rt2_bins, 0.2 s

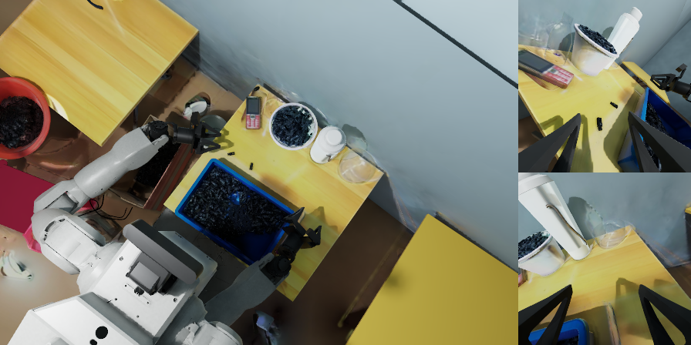R 437 -257 606, 92 -4 -38, -16 -94 -30, 89. L 476 176 579, 49 -85 -17, -67 -50 55, 63. Camera 290 -124 1962, 13 8 -99, 59 -81 1

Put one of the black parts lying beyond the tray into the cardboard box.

0 128 128 128 128 128 128 2 131 121 129 149 107 96 90
